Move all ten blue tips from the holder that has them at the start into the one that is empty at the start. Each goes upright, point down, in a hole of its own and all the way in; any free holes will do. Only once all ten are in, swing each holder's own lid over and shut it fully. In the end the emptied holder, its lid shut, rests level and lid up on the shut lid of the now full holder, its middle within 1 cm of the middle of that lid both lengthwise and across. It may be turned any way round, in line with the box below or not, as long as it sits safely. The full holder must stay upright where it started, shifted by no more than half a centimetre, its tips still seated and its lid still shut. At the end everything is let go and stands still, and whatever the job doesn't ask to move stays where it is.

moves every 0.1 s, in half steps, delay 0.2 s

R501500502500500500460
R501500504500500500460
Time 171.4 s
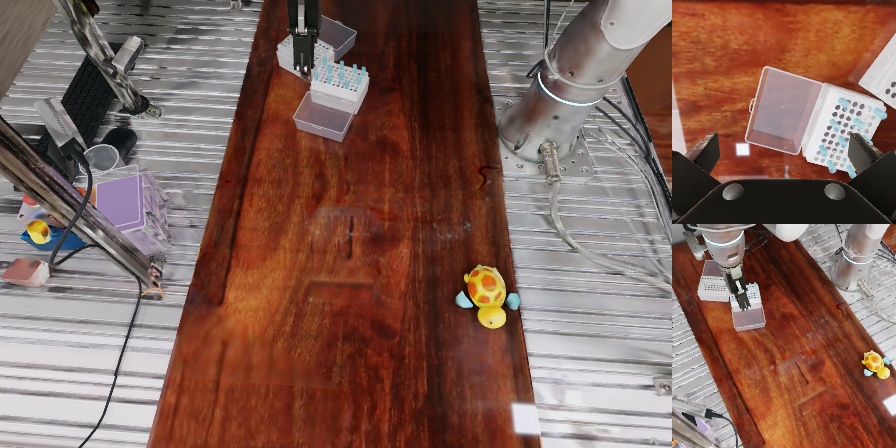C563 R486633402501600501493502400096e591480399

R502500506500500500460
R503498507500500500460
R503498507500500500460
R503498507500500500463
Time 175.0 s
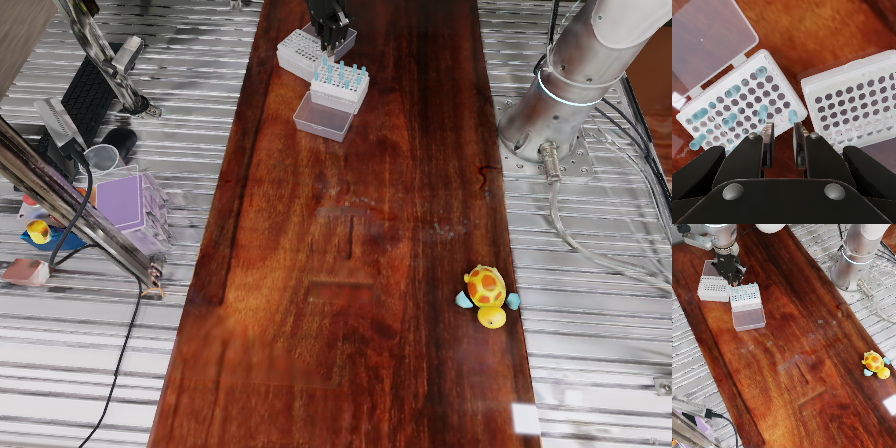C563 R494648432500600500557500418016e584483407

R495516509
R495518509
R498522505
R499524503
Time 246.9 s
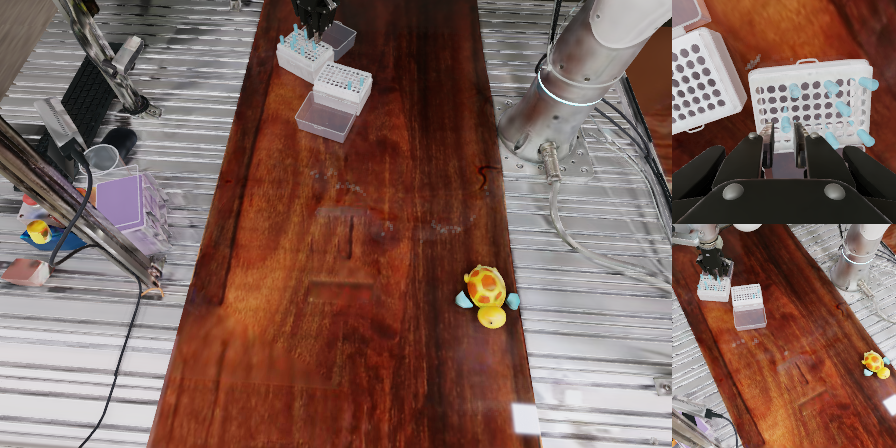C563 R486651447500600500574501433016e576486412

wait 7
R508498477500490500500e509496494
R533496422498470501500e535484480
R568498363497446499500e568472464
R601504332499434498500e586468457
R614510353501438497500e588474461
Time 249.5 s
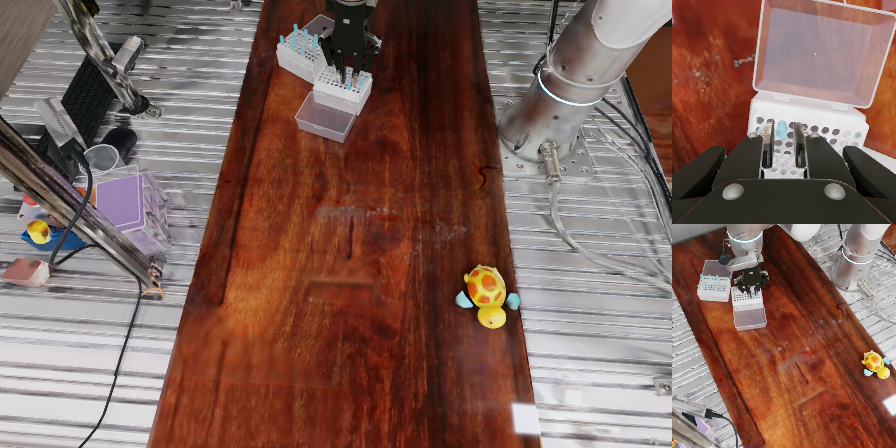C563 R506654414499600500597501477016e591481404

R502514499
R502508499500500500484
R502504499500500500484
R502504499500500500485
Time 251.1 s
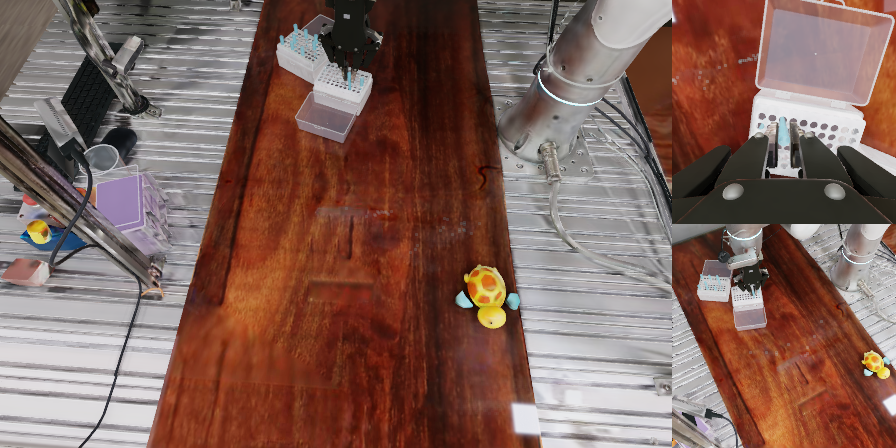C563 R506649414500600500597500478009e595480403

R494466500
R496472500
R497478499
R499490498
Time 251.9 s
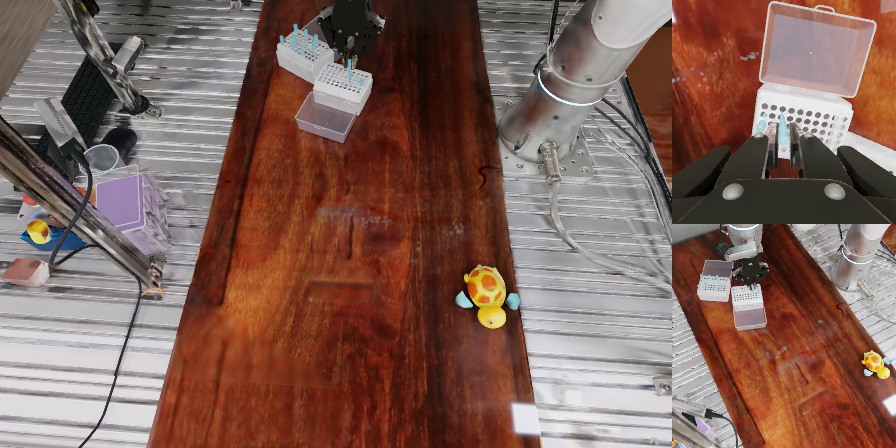C563 R506642414499600500597501478009e599479402

R436496620497562499492e432512529
R409498709500592500492e397522550
R426498708503580501492e410524549
R461498617503538501492e453516528
R483498533501508502492
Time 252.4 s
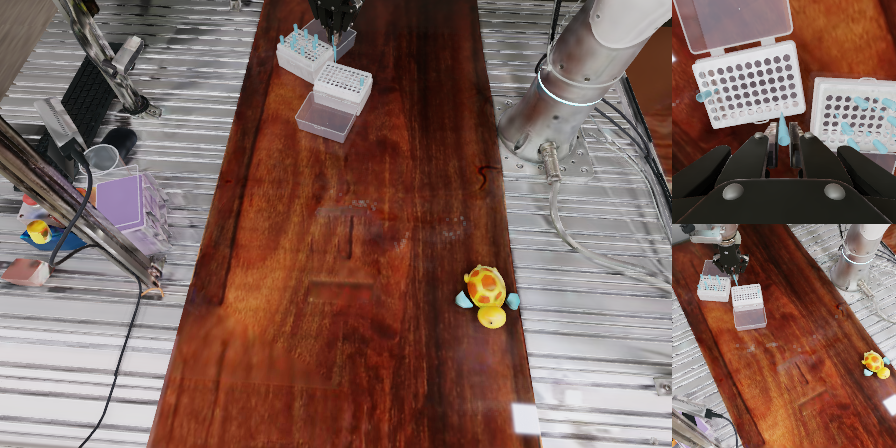C563 R495642444501600500575499434009e590481407

R494500500
hold
hold
hold
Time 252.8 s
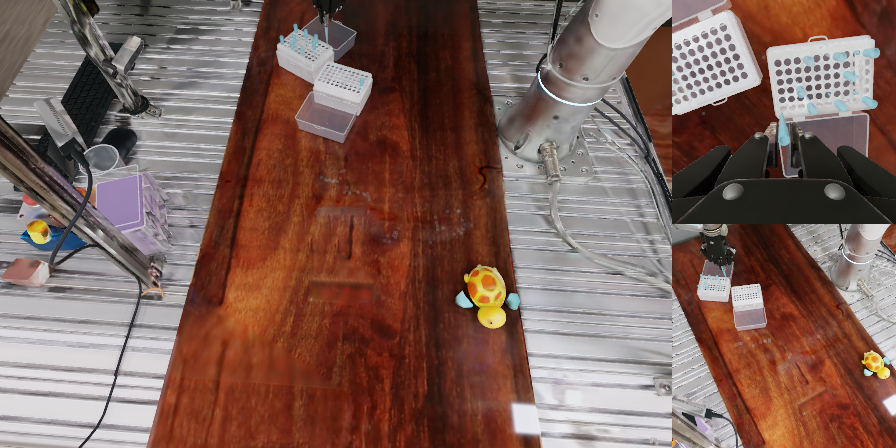C563 R493641448500600500573500431009e586483410

hold
R500508500
R500514500
R502518499
R506518500
R506518500
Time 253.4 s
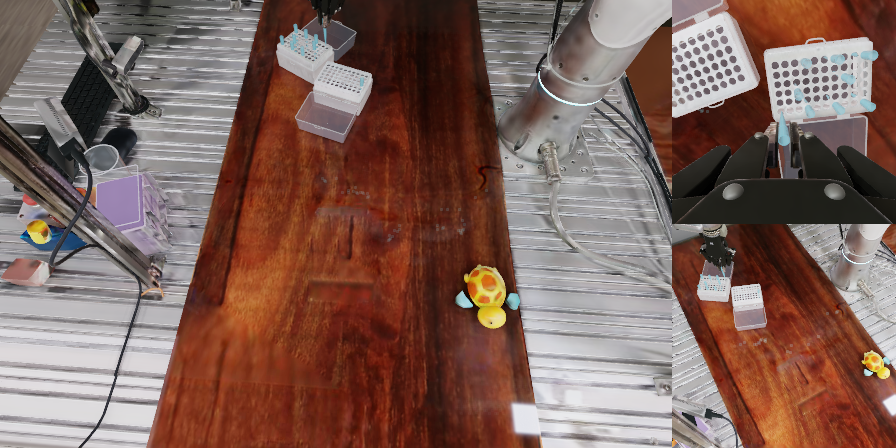C563 R492643448499600500573501431009e585483410

R506518500
R506522500
R506524500
R507526497
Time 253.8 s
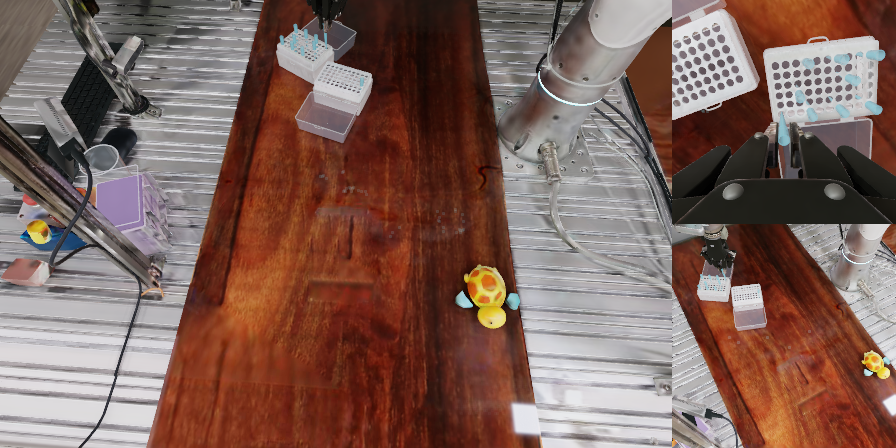C563 R492646448499600500573501431009e583484411

R507526497
R507526497
R506526500
R506518498
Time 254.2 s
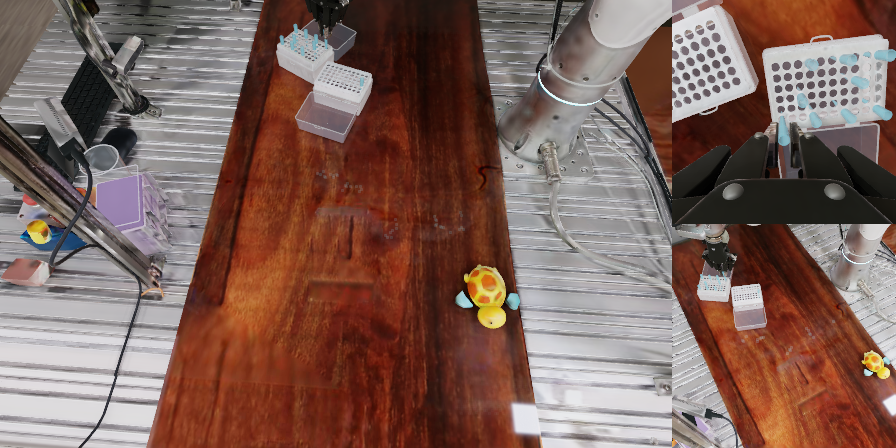C563 R492649448499600500573501431009e580485412

R506516498
R504516499
R506516498
R506516498
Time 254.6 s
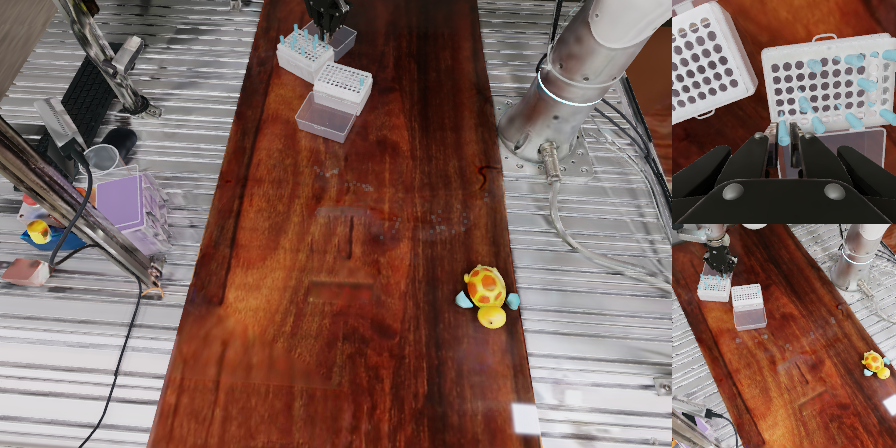C563 R492653448499600500573501431009e578486412

R502514499
R502510499499500498514
R502504499500500500508
R498500501500500500508
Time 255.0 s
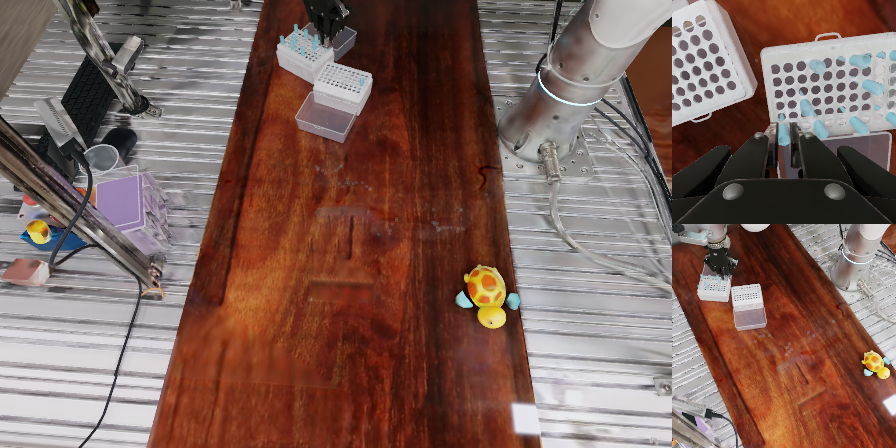C563 R493655448500600500573500431009e576486413

hold
R500488500
R498478501
R496468501
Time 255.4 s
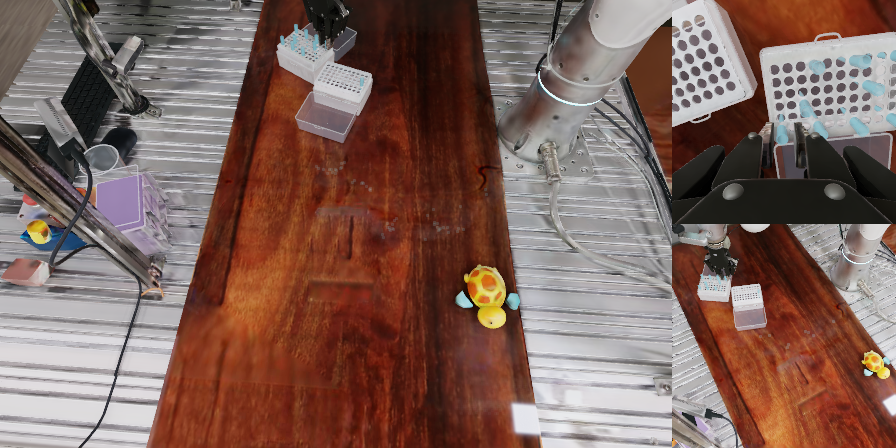C563 R493655448500600500573500431017e577486413

R496466501
R498478501
R497490499
hold
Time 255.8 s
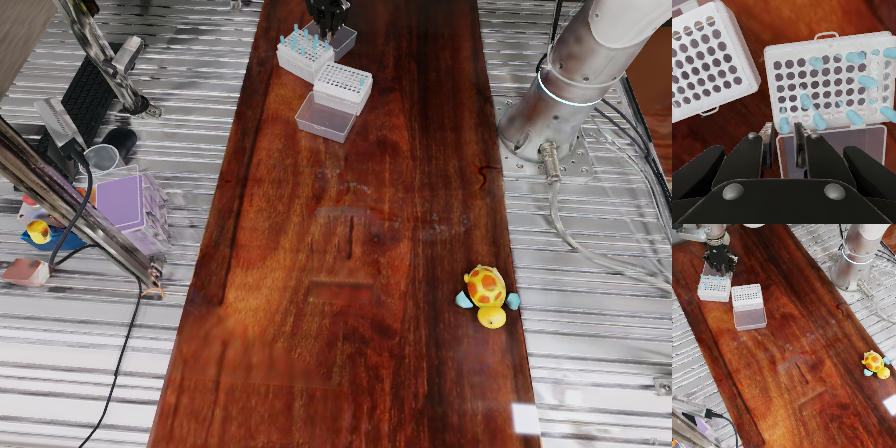C563 R493650448500600500573500431017e579485412

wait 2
R510498477500492500500e512494493
R532496425500470500500e539484478
R566496368498446501500e571474461
R598502340499434498500e591472453
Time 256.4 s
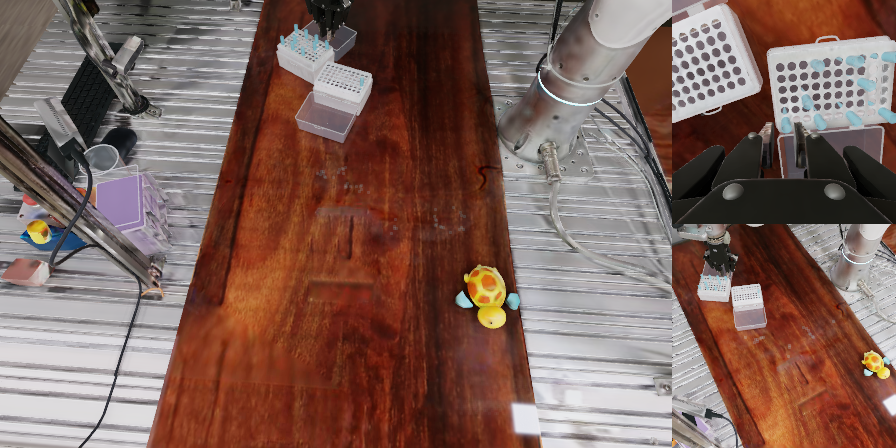C563 R494649443499600500578501437017e584483410

R613510362501438497500e591478459
R594512411503456497500e567486473
R554510463501482497500e533494487
R518506491
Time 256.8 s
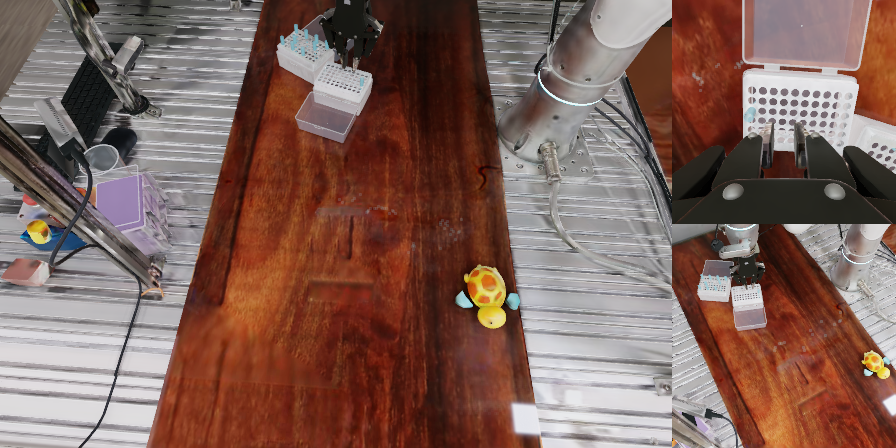C563 R511649418499600500596501473017e596480404

hold
hold
hold
hold
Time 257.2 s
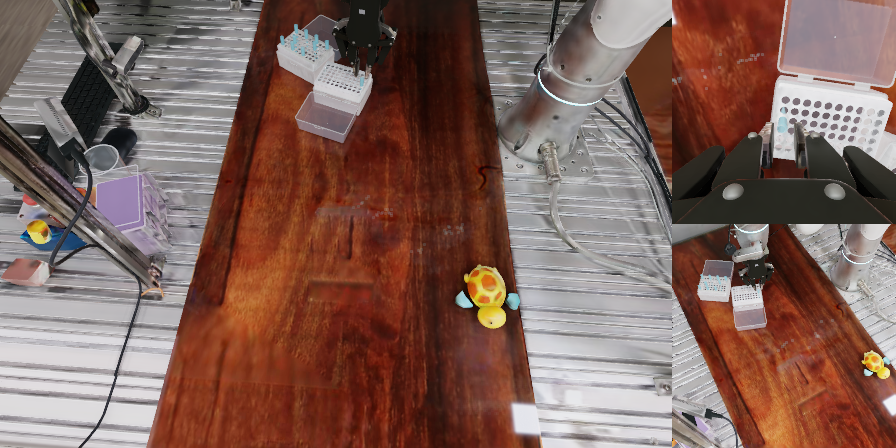C563 R513650417499600500597500475017e599479402

R504506500
R506512500
R508522499
R508528499501500497500
R506528500
R504524500
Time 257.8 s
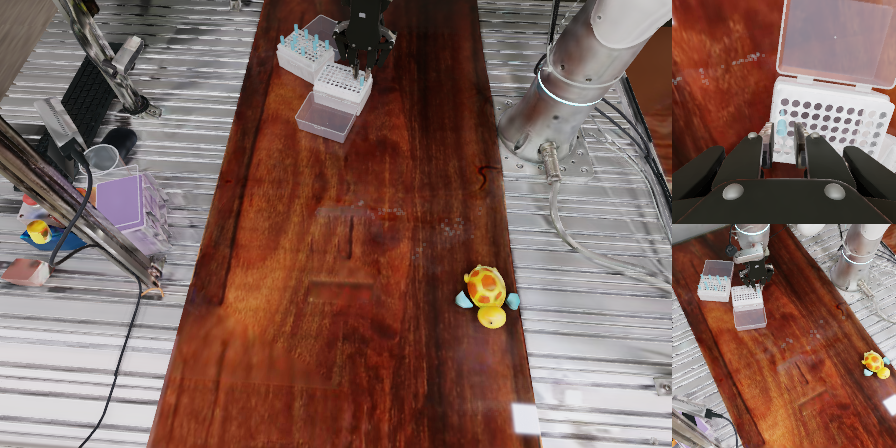C563 R513653417499600500597501475017e597480403

R503516501
R503512501
R500506500500500500483
R500504500500500500483
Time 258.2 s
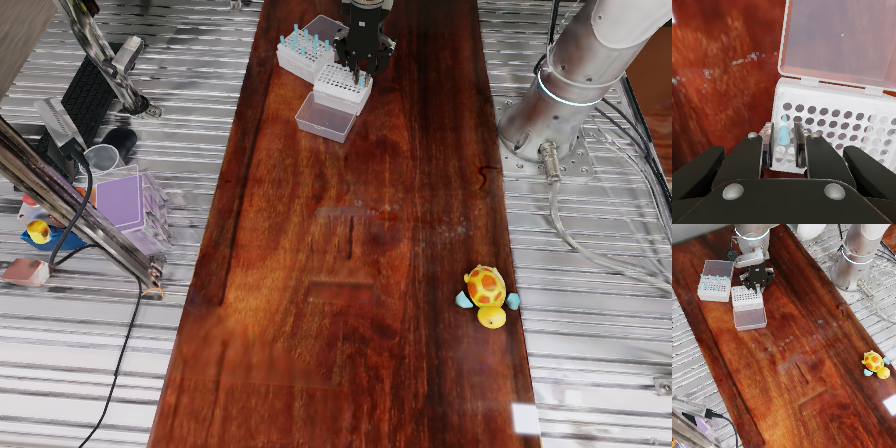C563 R513656417500600500597500475017e593480404

R500502500500500500485
R500502500500500500491
R497498499500500500491
R497496499500500500491
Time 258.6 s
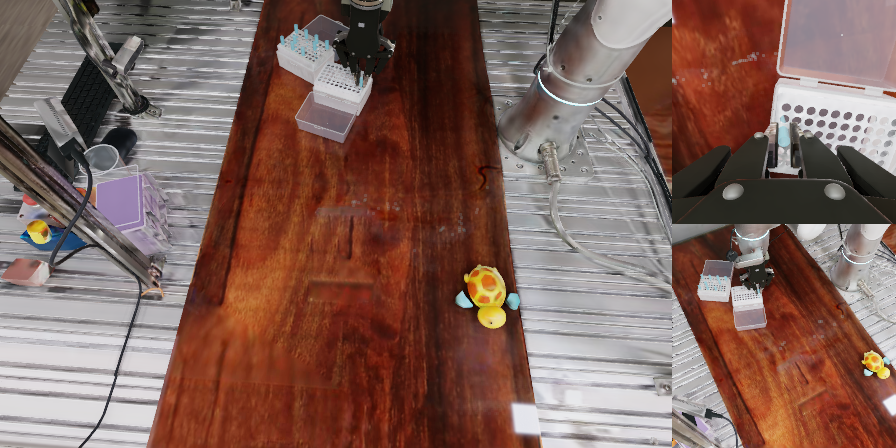C563 R513656417499600500597501475009e593480404

R497490499
R496484500
R491476499
R490472502
R490468502
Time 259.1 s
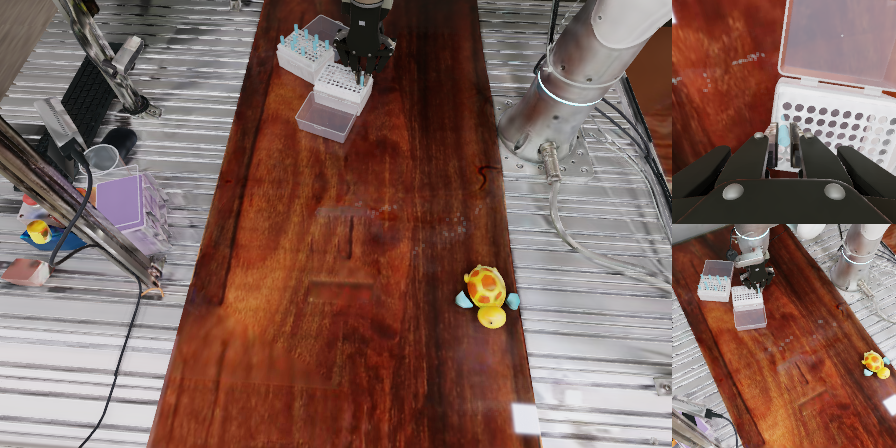C563 R513654417500600500597500475009e595480403

R492466501
R491464499
R491464499
R492464501
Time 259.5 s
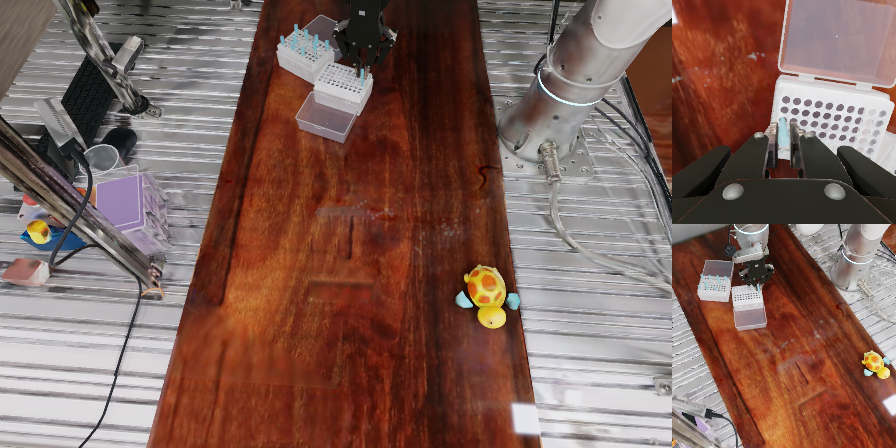C563 R513649417500600500597500475009e600479402

R494464500
R496470501
R498476501
R498486501
